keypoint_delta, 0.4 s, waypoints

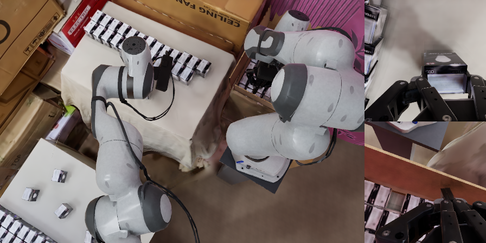R 270 1279 394, -23 89 -41, -97 -15 20, 0. L -141 1306 407, -1 100 -8, -17 -8 -98, 44. Camera 1362, 0 98 21, 100 0 0

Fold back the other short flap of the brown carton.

R523466530512512527512515530 L501504501491497473501501527
